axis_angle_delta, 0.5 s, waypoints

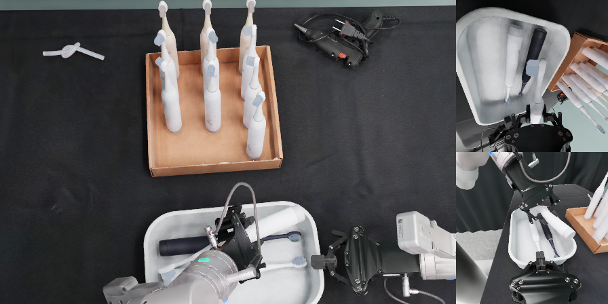R 368 -120 76, 3 96 -29, 100 -4 -1, 0. L 401 -25 109, 54 -32 -78, 83 37 42, 24. Camera 171 7 978, 37 0 -93, -1 -100 0

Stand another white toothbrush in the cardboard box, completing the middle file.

right position: 0.0 0.0 0.0; rotation: 0.69 0.34 0.64 0.1
left position: 3.8 1.7 1.8; rotation: 0.76 -0.30 -0.58 26.9; gripper: 1.0
